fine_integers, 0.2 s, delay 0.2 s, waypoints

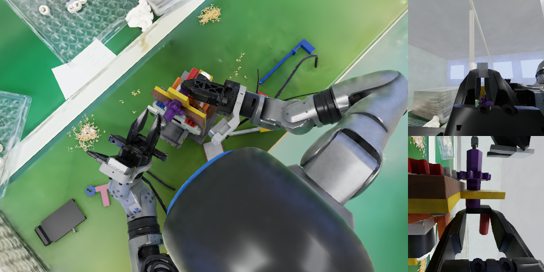R 259 -109 189, 88 48 3, -4 1 100, 34. L 252 -14 238, 20 -74 64, -96 -29 -3, 17. Camera 91 14 765, 14 -13 -98, -69 -72 0
25932,-10938,18873,8824,15446,15705,3407,25154,-1425,23786,7872,-6338,17396,1729

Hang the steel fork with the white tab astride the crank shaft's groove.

25815,-10554,18853,8912,15652,15773,0,24577,-2014,23426,7902,-6414,17118,0
